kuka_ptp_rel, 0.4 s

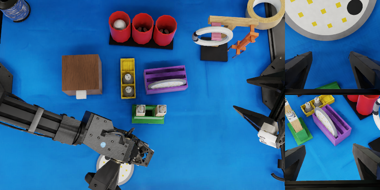R joints 53 -33 46 -56 78 98, -55 -215 245, 43 70 -58, 85 -52 0, 60. L joints -21 29 2 1 60 96, -155 44 21, 2 1 -100, 46 89 2, 46. Camera -145 21 757, 17 -4 -98, -1 -100 4

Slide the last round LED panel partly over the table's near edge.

R: PTP_REL {A1 -0.07, A2 -0.22, A3 0.08, A4 -0.04, A5 -0.05, A6 -0.01}
R: GRIP(61.3)
L: PTP_REL {A1 0.03, A2 0.61, A3 0.28, A4 0.12, A5 -1.22, A6 -0.19}
L: GRIP(44.7)
